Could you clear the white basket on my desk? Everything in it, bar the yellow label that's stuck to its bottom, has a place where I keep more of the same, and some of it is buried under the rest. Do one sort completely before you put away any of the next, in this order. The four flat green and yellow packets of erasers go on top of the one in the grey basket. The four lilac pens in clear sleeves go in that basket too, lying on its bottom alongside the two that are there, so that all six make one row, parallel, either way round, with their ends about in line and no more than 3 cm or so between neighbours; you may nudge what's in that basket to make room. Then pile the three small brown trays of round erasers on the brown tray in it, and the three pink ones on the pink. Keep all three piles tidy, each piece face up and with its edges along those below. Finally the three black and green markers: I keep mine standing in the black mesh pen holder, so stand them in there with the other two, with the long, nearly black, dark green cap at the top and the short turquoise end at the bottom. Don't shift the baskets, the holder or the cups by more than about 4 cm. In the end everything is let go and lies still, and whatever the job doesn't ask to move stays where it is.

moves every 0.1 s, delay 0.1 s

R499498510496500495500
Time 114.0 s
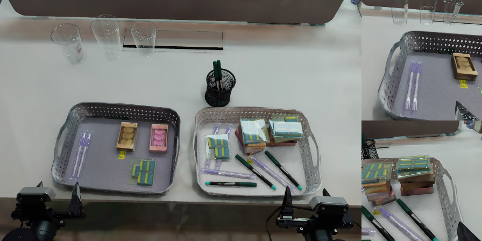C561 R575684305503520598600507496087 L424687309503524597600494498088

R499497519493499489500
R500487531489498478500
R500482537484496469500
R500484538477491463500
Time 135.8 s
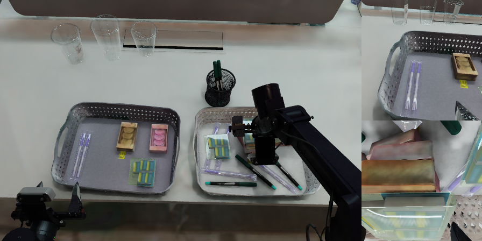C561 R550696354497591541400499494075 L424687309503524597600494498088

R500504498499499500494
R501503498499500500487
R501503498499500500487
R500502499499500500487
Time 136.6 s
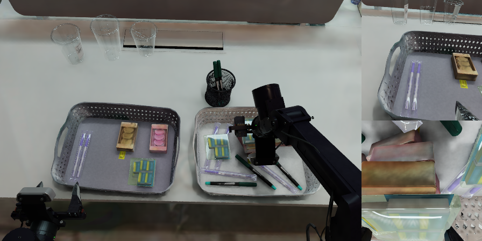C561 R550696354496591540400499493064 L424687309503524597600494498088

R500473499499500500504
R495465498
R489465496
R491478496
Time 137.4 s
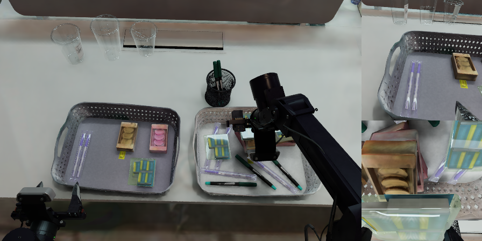C561 R547686352495593537400498492064 L424687309503524597600494498088

R501493502
R501494502
R501496502
R500498501
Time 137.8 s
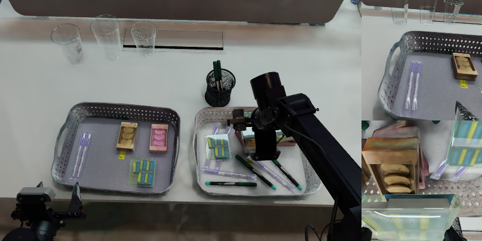C561 R547685352496592539400499493064 L424687309503524597600494498088

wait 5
R487501496
R475501491
R453503483500501500500
R441505478
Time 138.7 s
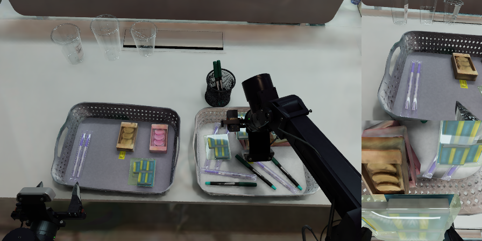C561 R541684350496591540400499493064 L424687309503524597600494498088

R432508474499503500500
R432510474498505500500
R432510473498506499500
R432509473498506499500
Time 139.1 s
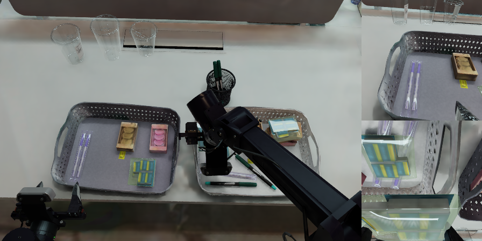C561 R514685341496591541400498494064 L424687309503524597600494498088

R433509472499506499500
R434510472499506498500
R437515473498506498500
R442522474498505498500
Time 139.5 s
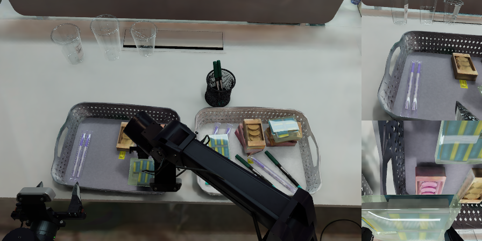C561 R485687332497591542400497499064 L424687309503524597600494498088

R462535480498504497500
R477544487499503497500
R492539495499502498500
R499532500
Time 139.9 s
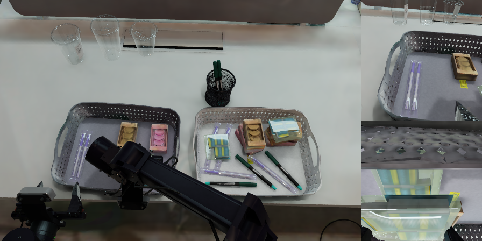C561 R470699324500592540400499503064 L424687309503524597600494498088

R501521501
R500514501
R501508500
R502507498
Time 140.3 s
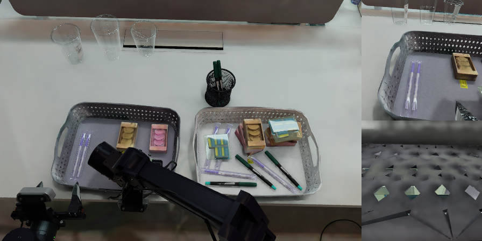C561 R470705325499591540400498504064 L424687309503524597600494498088

R503506498500500498514
R503505499500500498512
R502504498499500498507
R502504498
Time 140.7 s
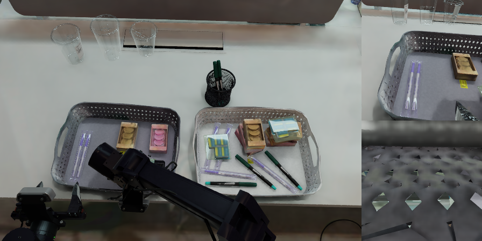C561 R470706325500591541400498504075 L424687309503524597600494498088

R502504498
R502504498
R501503498
R501502499
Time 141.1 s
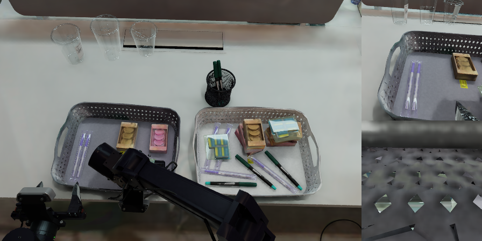C561 R470707325501591541400499504075 L424687309503524597600494498088

R500502499
hold
hold
hold
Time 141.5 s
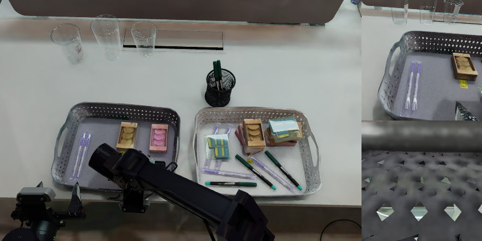C561 R470707325501592540400500504075 L424687309503524597600494498088

hold
R500486500
R500472500
R510460503500505501511
R522456504498510500511
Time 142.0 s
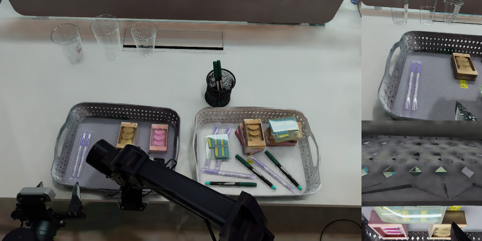C561 R470701325501592540400499504077 L424687309503524597600494498088

R544463510497517501506
R561472517497521502500
R568484520497526502500
R566488520498528502500
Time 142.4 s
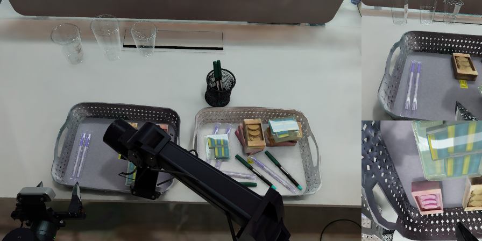C561 R487689330508593536403499526085 L424687309503524597600494498088

R564491518498530502500
R564491517499531502500
R565491517500531501500
R565491517500532500500
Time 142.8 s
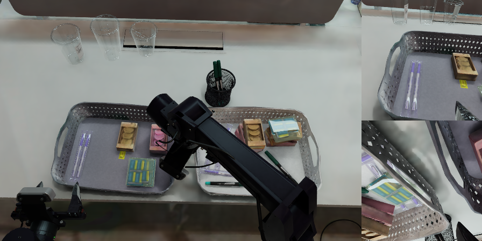C561 R511686338519594528420498560085 L424687309503524597600494498088

R566491516501531499500
R566490516502531498500
R567489518503529497500
R568489518503528497500
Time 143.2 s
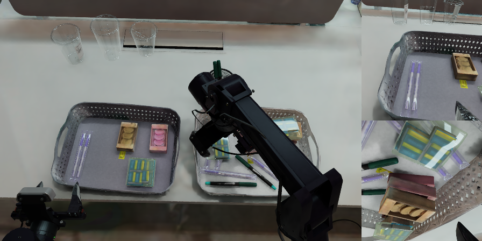C561 R536683345530594519450498587085 L424687309503524597600494498088

R567493517503523496500
R564494516502520496500
R549495513502513497500
R536496509501508498500
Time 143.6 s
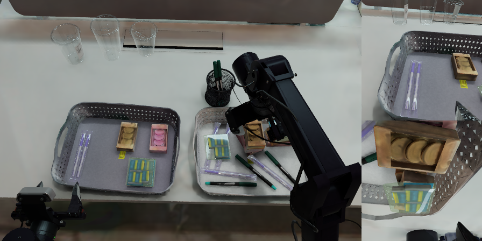C561 R560680353537592513478496597085 L424687309503524597600494498088

R517498504500503499500
R507499501
hold
hold
